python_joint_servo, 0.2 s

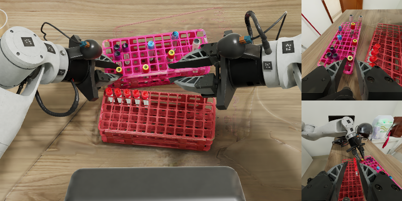R joints -78 -52 80 -113 16 34 70, 380 -39 229, 16 89 -42, 98 -18 0, 31. L joints 73 -61 -72 -94 11 30 -66, 474 81 83, 32 -64 -70, -93 -34 -12, 26. Camera 6 -4 859, 45 1 -89, 0 -100 -1
right.servo_j([-1.361, -0.909, 1.400, -1.969, 0.282, 0.589, 1.228])
right.gripper.move(0.031)
left.servo_j([1.267, -1.063, -1.257, -1.639, 0.188, 0.531, -1.146])
left.gripper.move(0.026)

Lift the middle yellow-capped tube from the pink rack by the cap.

right.gripper.move(0.030)
left.servo_j([1.267, -1.066, -1.257, -1.640, 0.190, 0.529, -1.146])
left.gripper.move(0.022)
